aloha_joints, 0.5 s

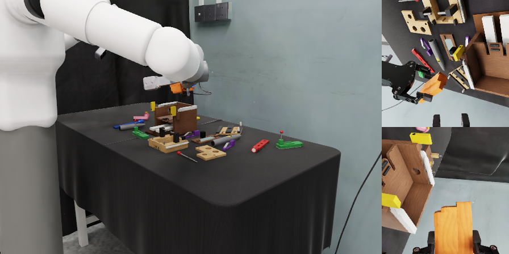R joints 56 53 -74 -93 -31 -20 2, 507 -48 202, 47 84 -28, 8 28 96, 43. L joints -59 48 47 -107 33 -48 -60, 452 74 276, 33 -60 -73, 27 80 -54, 26. Camera -209 -975 360, 61 75 -26, 77 -63 -1
[-1.038, 0.835, 0.827, -1.871, 0.571, -0.837, -1.039, 0.38, 0.972, 0.928, -1.290, -1.632, -0.534, -0.348, 0.038, 0.61]

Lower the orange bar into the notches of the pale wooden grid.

[-1.313, 0.681, 1.029, -1.820, 0.783, -1.181, -1.026, 0.37, 1.018, 0.841, -1.263, -1.585, -0.819, -0.478, -0.106, 0.00]
